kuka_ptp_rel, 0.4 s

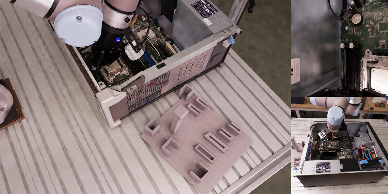R joints 65 -83 125 -107 -105 67, 316 -77 57, -49 -4 -87, 87 1 -50, 3. Camera 251 -465 617, 24 38 -89, 86 -52 1

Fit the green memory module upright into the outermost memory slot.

PTP_REL {A1 -0.16, A2 -0.50, A3 0.42, A4 0.02, A5 -0.07, A6 -0.15}
GRIP(0.0)
